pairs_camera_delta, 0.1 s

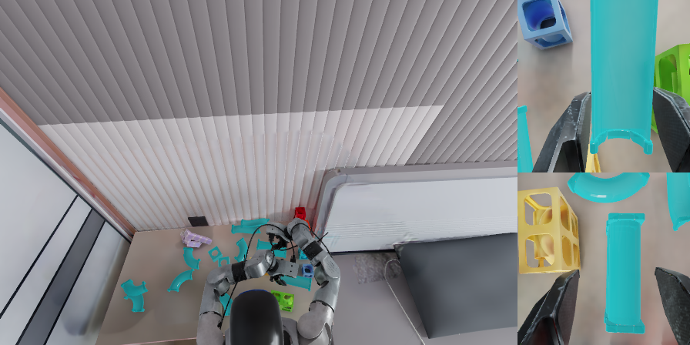R 62 298 958, -53 53 66, 14 -71 69, 54. L 107 422 888, 51 68 53, -28 71 -65, 39. Camera 1051, -3 -66 -75

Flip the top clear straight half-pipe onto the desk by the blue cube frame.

R: position x=+4 y=-2 z=+8 rotation rx=+0.6 ry=+3.3 rz=-1.5 grip=+1 | L: position x=+4 y=-2 z=+14 rotation rx=+2.1 ry=-2.3 rz=+1.8 grip=-39
